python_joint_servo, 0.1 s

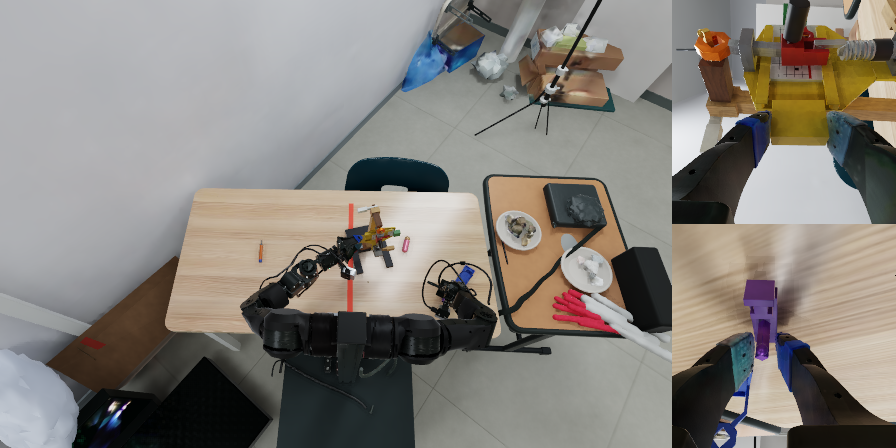R joints 28 58 -72 61 -81 17 18, 256 -362 14, 32 -14 -94, 40 92 0, 13. L joints -28 -32 58 79 48 17 -16, 351 -30 225, 57 -82 0, -3 -2 -100, 34. Camera -160 24 1328, 46 2 -89, 4 -100 0
right.servo_j([0.485, 1.017, -1.263, 1.069, -1.412, 0.292, 0.317])
right.gripper.move(0.013)
left.servo_j([-0.482, -0.558, 1.007, 1.387, 0.834, 0.296, -0.277])
left.gripper.move(0.034)

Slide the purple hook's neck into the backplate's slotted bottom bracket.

right.servo_j([0.487, 1.035, -1.262, 1.104, -1.408, 0.311, 0.319])
right.gripper.move(0.000)
left.gripper.move(0.000)
